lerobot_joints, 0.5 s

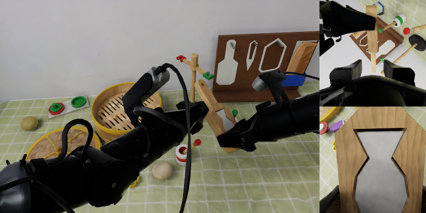R joints 12 84 -51 54 43 -53, 306 -104 167, 30 64 -71, 63 -69 -36, 60. L joints -46 87 -45 -18 -22 -40, 318 -25 224, 72 -64 -29, 23 60 -77, 41. Camera 18 20 539, 71 4 -70, -1 -100 -7
{"right_j1.pos": 11.7, "right_j2.pos": 83.7, "right_j3.pos": -50.6, "right_j4.pos": 54.1, "right_j5.pos": 42.7, "right_j6.pos": -53.3, "right_grip.pos": 60, "left_j1.pos": -46.5, "left_j2.pos": 86.5, "left_j3.pos": -45.4, "left_j4.pos": -17.7, "left_j5.pos": -22.0, "left_j6.pos": -39.8, "left_grip.pos": 41}

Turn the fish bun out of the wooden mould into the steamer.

{"right_j1.pos": 11.7, "right_j2.pos": 83.7, "right_j3.pos": -50.9, "right_j4.pos": 54.1, "right_j5.pos": 42.7, "right_j6.pos": -53.3, "right_grip.pos": 49, "left_j1.pos": -45.9, "left_j2.pos": 88.4, "left_j3.pos": -47.0, "left_j4.pos": -15.9, "left_j5.pos": -22.1, "left_j6.pos": -41.9, "left_grip.pos": 40}
